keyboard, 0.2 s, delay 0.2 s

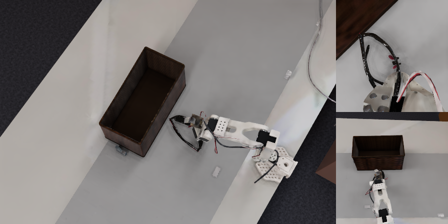R 82 1402 345, -19 98 8, 92 14 37, 4. Camera 1437, 0 96 28, 100 0 0

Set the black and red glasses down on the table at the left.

> d2 r10 s1 j1 x4
